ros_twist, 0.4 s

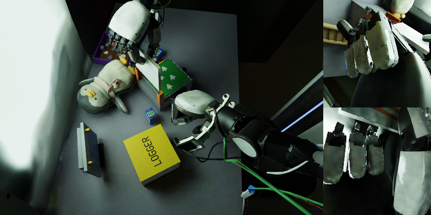R 510 -6 219, -46 54 -71, -77 -64 1, 8, tips 42 89 66, 45 56 70, 24 75 5, 38 73 -10, 51 70 -25. L 383 137 95, -17 -19 -97, 65 -76 3, 39, tips 34 -101 76, 36 -37 79, 22 -73 12, 37 -72 -1, 51 -71 -14. Camera 461 380 678, 1 -46 -89, -100 -2 0

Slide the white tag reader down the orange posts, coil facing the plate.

right_twist: {linear: {x: 0.000, y: 0.000, z: 0.000}, angular: {x: 0.00, y: 0.00, z: 0.00}}
right_gripper: {position: 0.000}
right_thumb: {thumb_x: 0.000, thumb_y: 0.000, thumb_z: 0.000}
right_index: {index_x: 0.000, index_y: 0.000, index_z: 0.000}
right_middle: {middle_x: 0.000, middle_y: 0.000, middle_z: 0.000}
right_ring: {ring_x: 0.000, ring_y: 0.000, ring_z: 0.000}
right_little: {little_x: 0.000, little_y: 0.000, little_z: 0.000}
left_twist: {linear: {x: 0.015, y: 0.040, z: -0.024}, angular: {x: 0.39, y: -0.50, z: -0.28}}
left_gripper: {position: 0.047}
left_thumb: {thumb_x: 0.000, thumb_y: 0.000, thumb_z: 0.000}
left_index: {index_x: 0.000, index_y: 0.003, index_z: 0.001}
left_middle: {middle_x: 0.000, middle_y: 0.000, middle_z: 0.000}
left_ring: {ring_x: 0.000, ring_y: 0.000, ring_z: 0.000}
left_little: {little_x: 0.000, little_y: 0.000, little_z: 0.000}
